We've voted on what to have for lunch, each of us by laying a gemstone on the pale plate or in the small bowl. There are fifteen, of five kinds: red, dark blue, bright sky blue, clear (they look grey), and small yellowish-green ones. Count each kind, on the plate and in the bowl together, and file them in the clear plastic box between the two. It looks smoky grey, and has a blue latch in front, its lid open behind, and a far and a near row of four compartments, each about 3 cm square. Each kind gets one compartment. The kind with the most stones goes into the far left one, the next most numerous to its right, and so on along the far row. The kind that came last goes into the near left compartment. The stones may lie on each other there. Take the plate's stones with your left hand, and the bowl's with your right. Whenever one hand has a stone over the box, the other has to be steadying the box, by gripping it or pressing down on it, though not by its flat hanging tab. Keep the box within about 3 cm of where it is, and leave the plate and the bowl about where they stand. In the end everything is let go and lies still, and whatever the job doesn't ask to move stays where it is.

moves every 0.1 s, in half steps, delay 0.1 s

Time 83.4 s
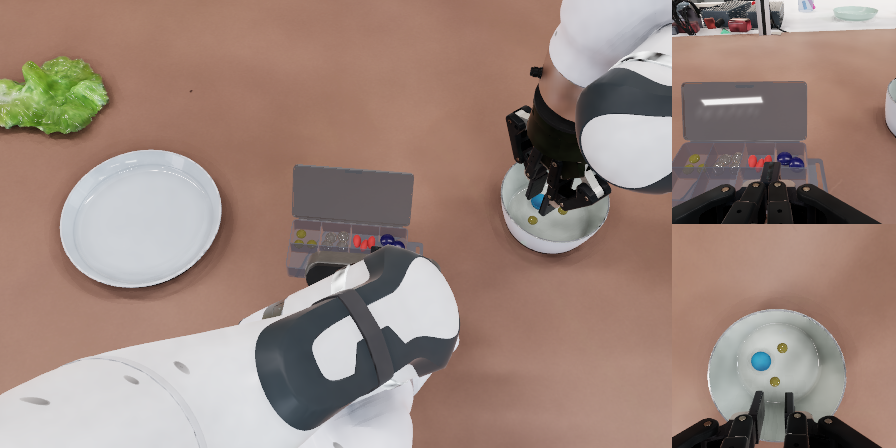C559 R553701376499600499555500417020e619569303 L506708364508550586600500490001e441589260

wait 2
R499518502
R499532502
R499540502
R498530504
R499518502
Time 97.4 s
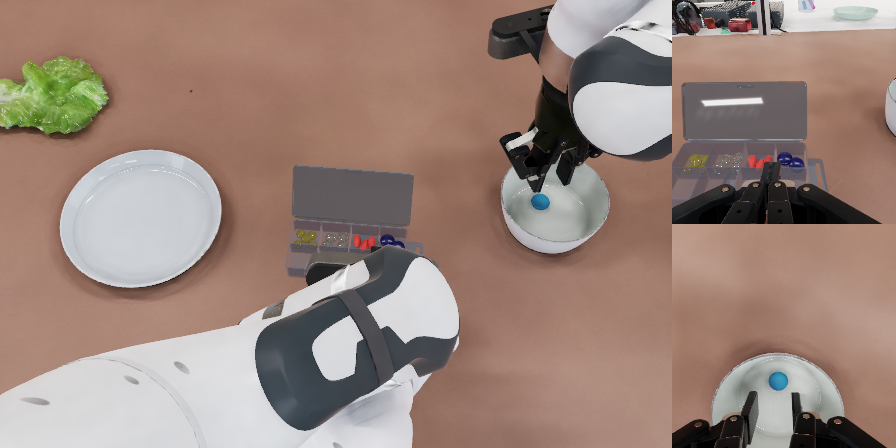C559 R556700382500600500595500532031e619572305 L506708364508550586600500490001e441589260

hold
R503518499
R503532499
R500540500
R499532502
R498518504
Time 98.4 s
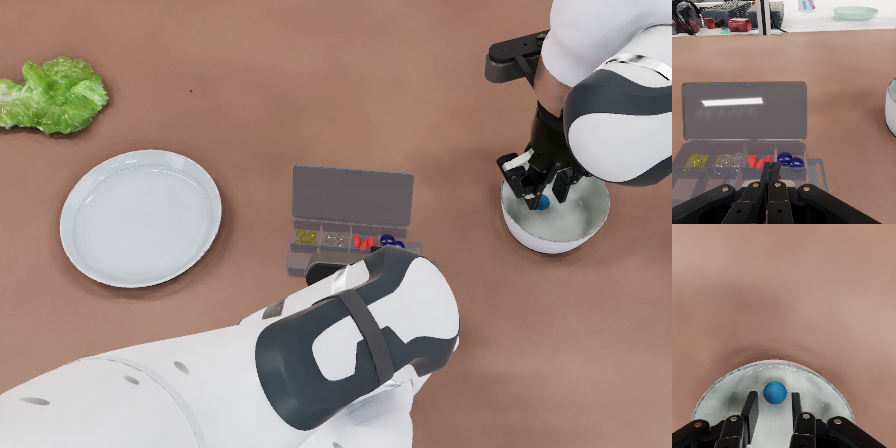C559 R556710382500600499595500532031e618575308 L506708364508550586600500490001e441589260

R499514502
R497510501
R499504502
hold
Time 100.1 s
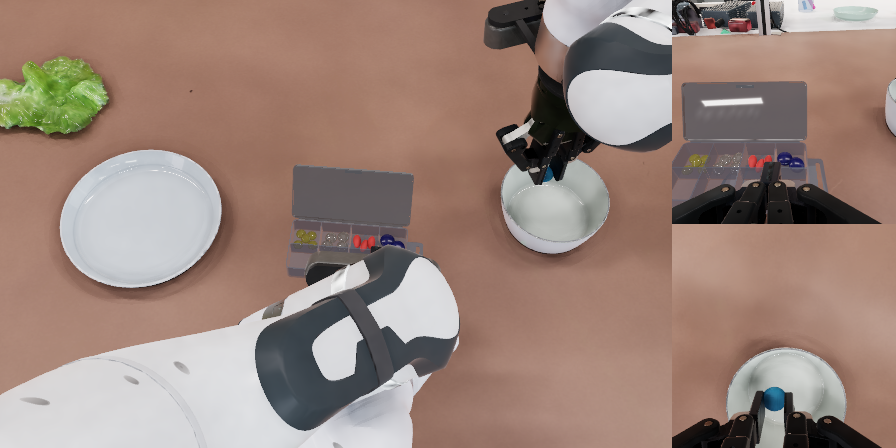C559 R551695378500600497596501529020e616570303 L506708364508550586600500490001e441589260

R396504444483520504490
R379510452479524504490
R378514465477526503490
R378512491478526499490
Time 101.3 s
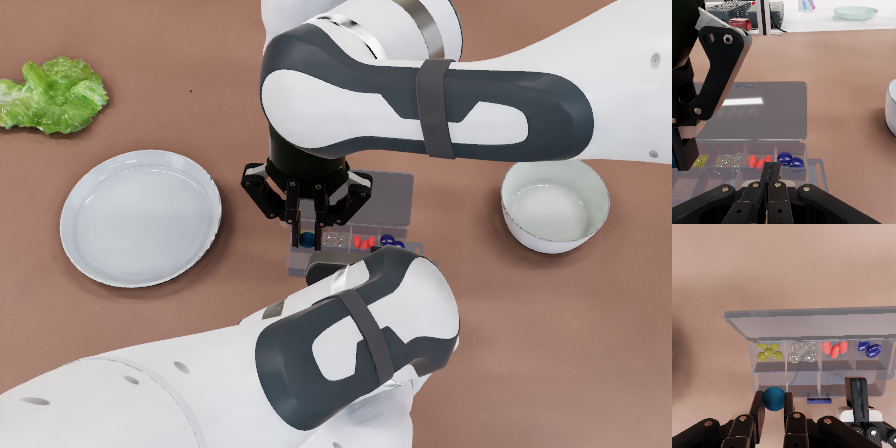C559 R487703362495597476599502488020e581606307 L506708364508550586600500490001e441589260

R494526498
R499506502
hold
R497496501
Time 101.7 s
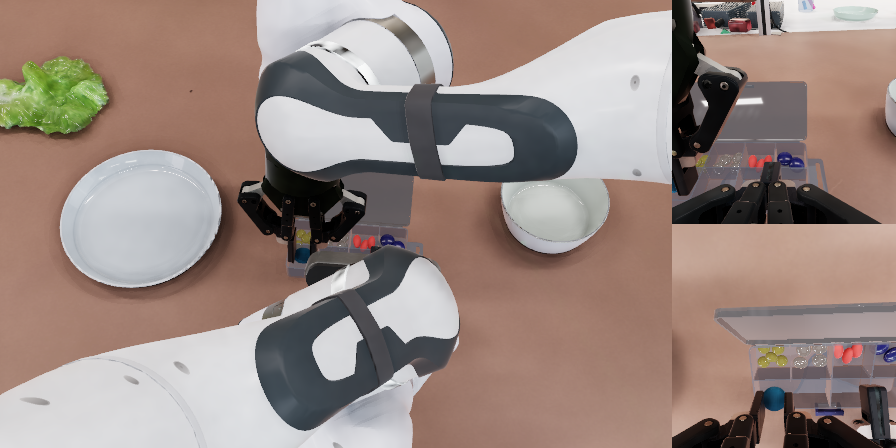C559 R486706362495597476599502488020e580608306 L506708364508550586600500490001e441589260

hold
hold
hold
R500500500499500502514
R500500500499500502509
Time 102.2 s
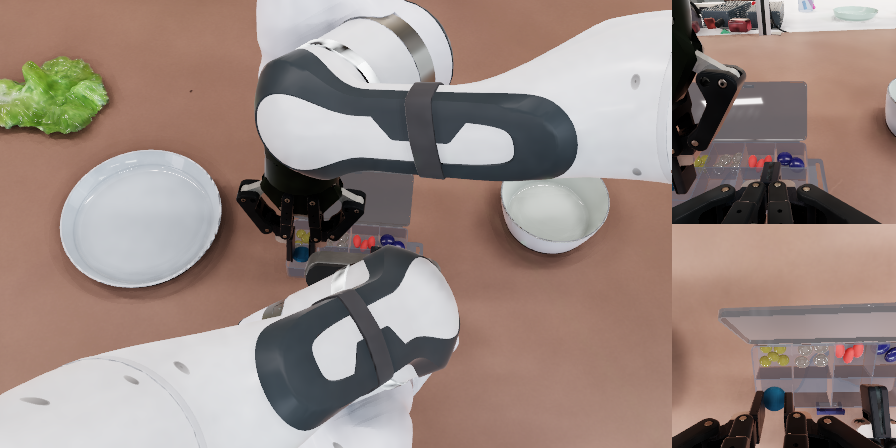C559 R486706362494597476599503488020e580608306 L506708364508550586600500490001e441589260

R502480501500500500509
R500460500
R502436501
R501432503
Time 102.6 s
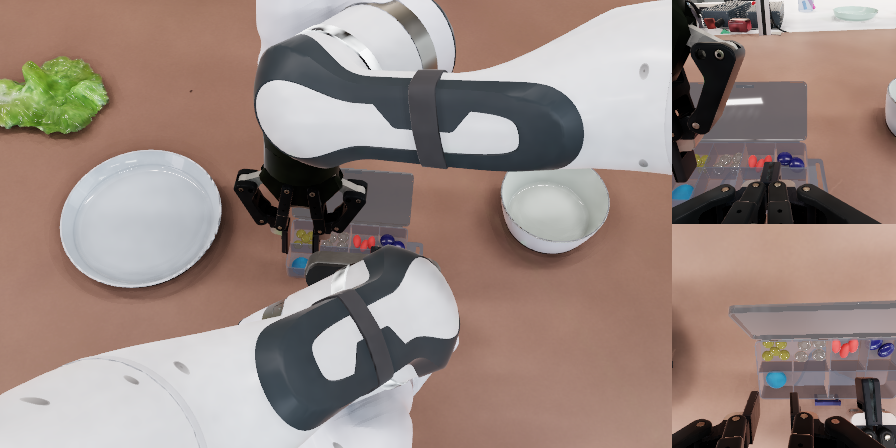C559 R486697363494597476599503488029e580605306 L506708364508550586600500490001e441589260

R502452505
R500470504
R500492500
hold
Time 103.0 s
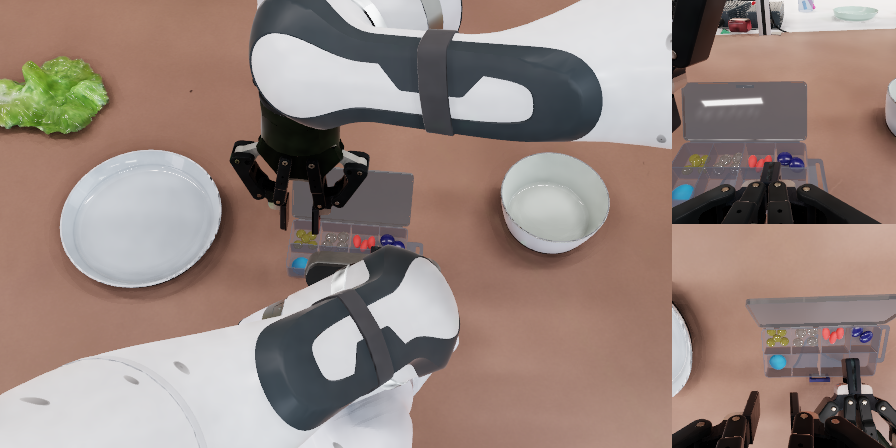C559 R486691364494597476599503488029e581603305 L506708364508550586600500490001e441589260

hold
hold
hold
L500500500500500500514
L500500500500500500514
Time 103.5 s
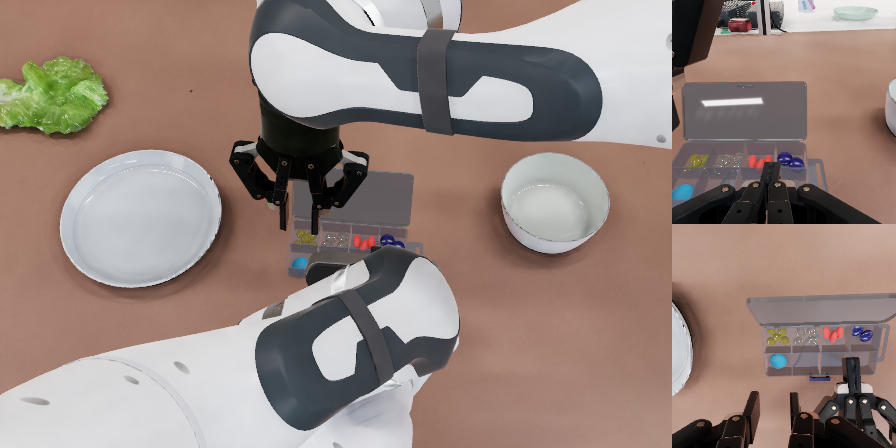C559 R486692363494597476599503488029e581603305 L506708364508550586600500490004e441589260

L500500500500500500511
hold
L499480491
L498458480
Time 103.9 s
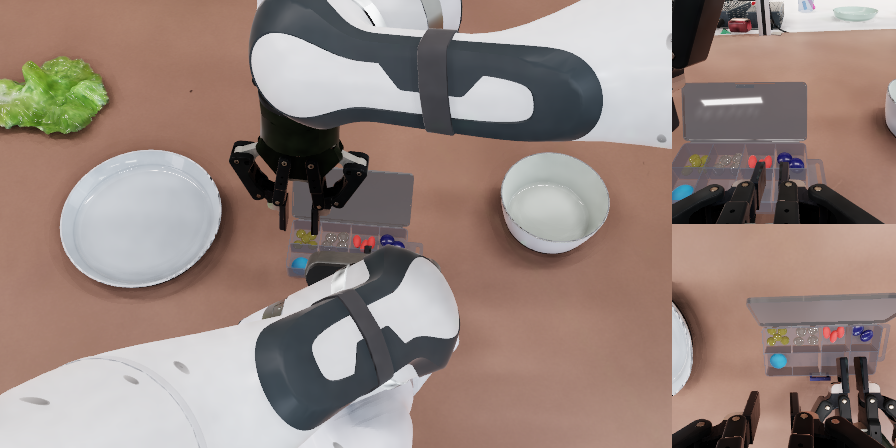C559 R486692363494597475599503488029e581603305 L506707364508550586600500491015e439587259

L495438461
L493434451
L491456459
L494474473
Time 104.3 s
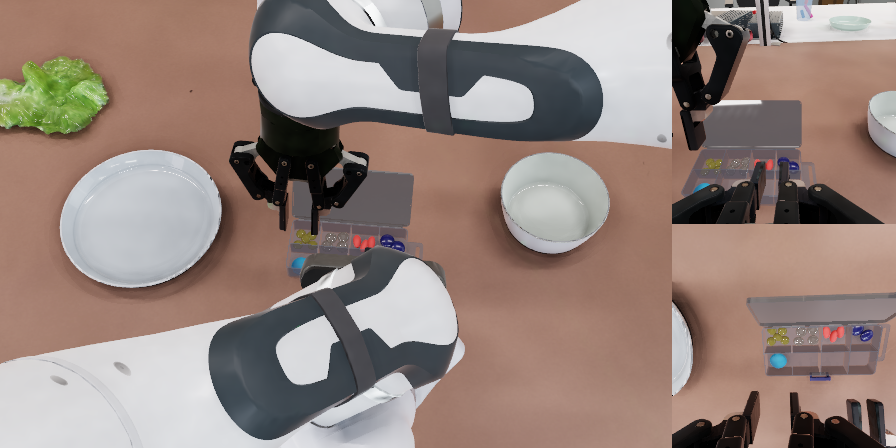C559 R486692363494597475599503488029e581602305 L506695355509550586600500490015e435579256

L495494491
hold
hold
hold
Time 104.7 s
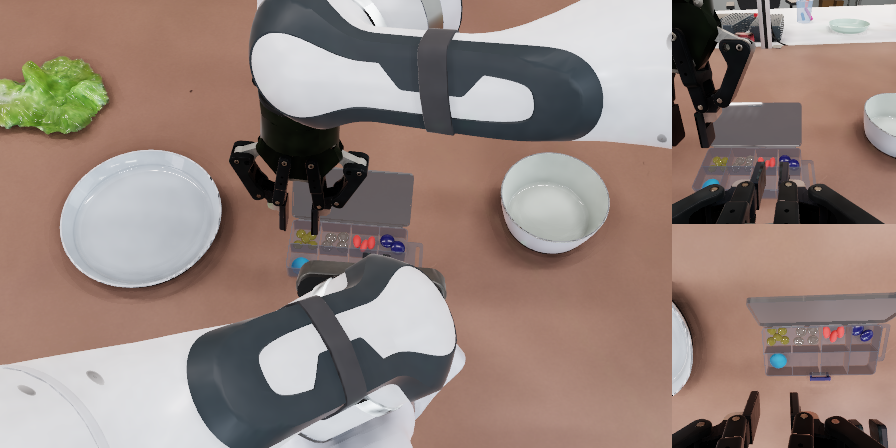C559 R486692363494597475599503488029e581602305 L505694354508550586600500490015e433576255

hold
hold
hold
hold
hold
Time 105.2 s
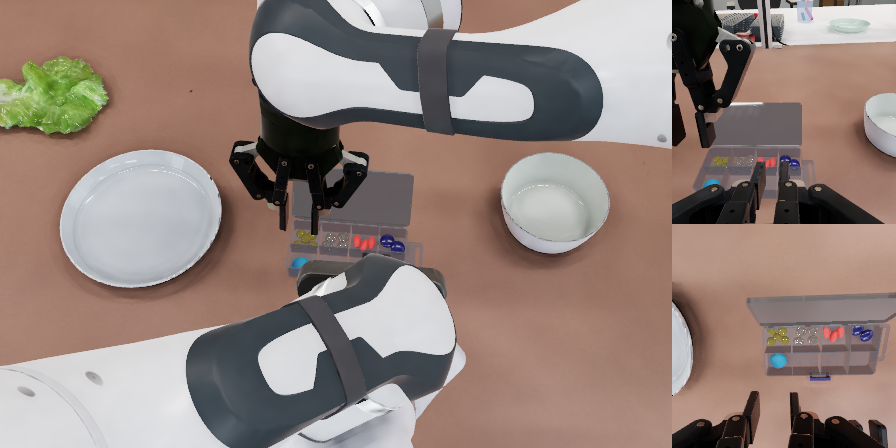C559 R486692363494597475599503488029e581602305 L505694354508550586600500490015e433576255

hold
hold
hold
hold
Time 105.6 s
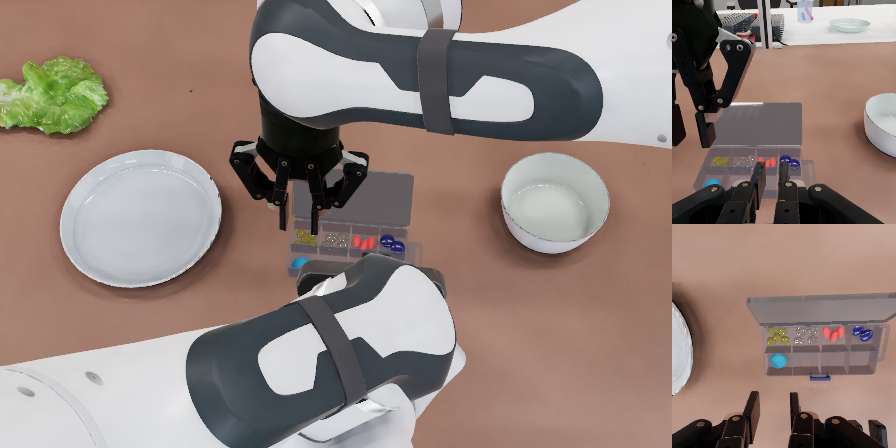C559 R486692363494597475599503488029e581602305 L505694354508550586600500490015e433576255

hold
hold
hold
hold
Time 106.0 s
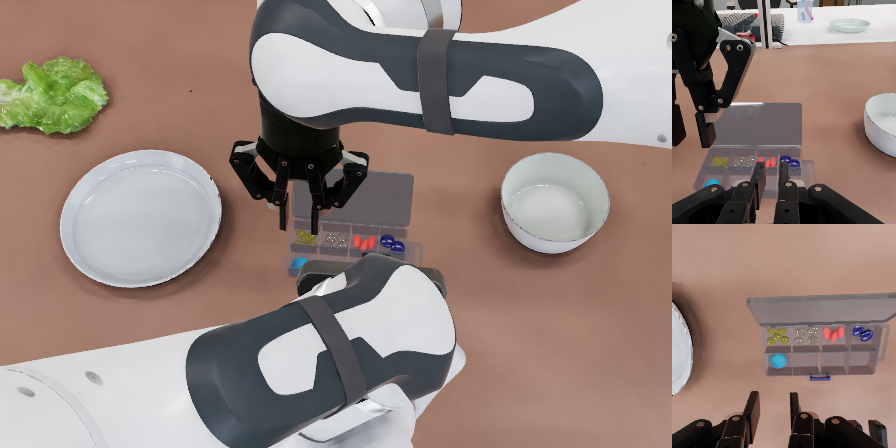C559 R486692363494597476599503488029e581602305 L505694354508550586600500490015e433576255

done
